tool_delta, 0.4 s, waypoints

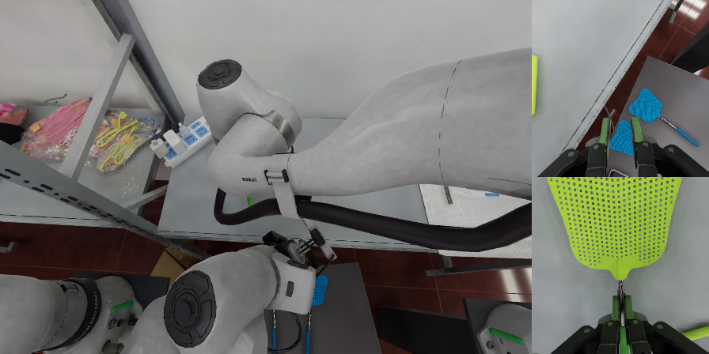R -79 606 295, -1 100 0, 98 1 21, 9. L 55 581 69, 42 87 26, 53 0 -85, 27. Camera 654, -3 91 42, 100 3 0

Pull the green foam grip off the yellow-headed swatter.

R486518492499500573492 L500500500500500500499
